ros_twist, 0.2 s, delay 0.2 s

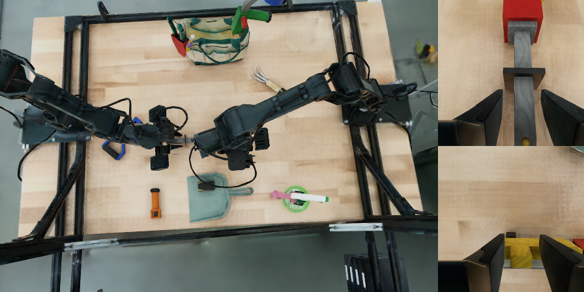R -118 -41 60, 0 0 -100, -2 100 0, 29. L -83 127 28, 1 -71 -71, -100 -2 0, 30. Camera -319 11 986, 22 -1 -98, -6 -100 -1

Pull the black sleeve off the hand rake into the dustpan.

right_twist: {linear: {x: 0.028, y: -0.017, z: 0.121}, angular: {x: 0.01, y: 0.01, z: -0.28}}
right_gripper: {position: 0.030}
left_twist: {linear: {x: -0.005, y: 0.080, z: 0.095}, angular: {x: 0.00, y: 0.01, z: -0.02}}
left_gripper: {position: 0.031}
